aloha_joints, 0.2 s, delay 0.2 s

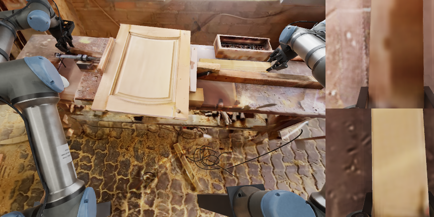R joints -112 -141 -60 -74 112 -107, 701 -705 31, 4 38 -92, 99 -12 0, 43. L joints -75 -155 -34 -84 85 113, 873 464 27, -2 -8 -100, -99 16 0, 47. Camera 76 0 761, 46 -7 -89, -7 -100 4
[-1.311, -2.699, -0.588, -1.463, 1.491, 1.980, 0.54, -1.954, -2.467, -1.056, -1.300, 1.947, -1.868, 0.49]

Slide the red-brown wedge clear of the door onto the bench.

[-1.305, -2.705, -0.580, -1.466, 1.491, 1.986, 0.80, -1.959, -2.473, -1.048, -1.304, 1.946, -1.874, 0.64]
